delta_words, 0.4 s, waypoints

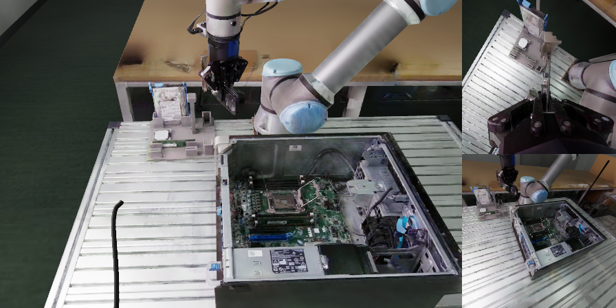R -17 510 817, -1 100 6, 81 -2 58, 16. Camera 764, 0 66 75, 100 0 0

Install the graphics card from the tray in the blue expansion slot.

R right 86 up 1 near 169 tipnear 1 ccw 34 tipright 1 close 16
